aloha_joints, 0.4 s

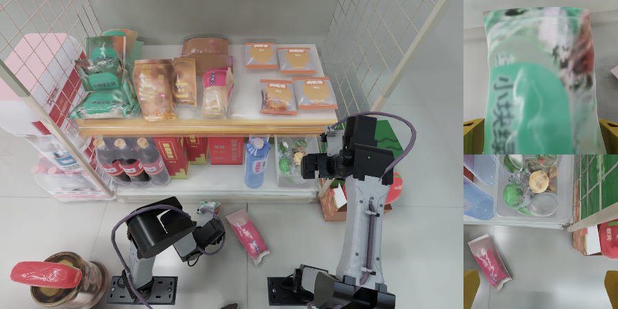R joints -13 75 93 -81 -6 -13, 275 -292 423, 47 1 -88, 3 -100 0, 93. L joints -53 114 21 32 -28 -38, 235 69 50, 64 -7 -76, -13 -99 -2, 77. Camera -97 -38 1048, 55 1 -83, 1 -100 -1
[-0.926, 1.986, 0.369, 0.566, -0.484, -0.662, 0.82, -0.225, 1.308, 1.625, -1.406, -0.112, -0.218, 0.99]

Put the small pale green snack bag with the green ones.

[-0.951, 1.679, 0.346, 0.263, -0.556, -0.699, 0.80, -0.225, 1.308, 1.625, -1.406, -0.112, -0.218, 1.00]
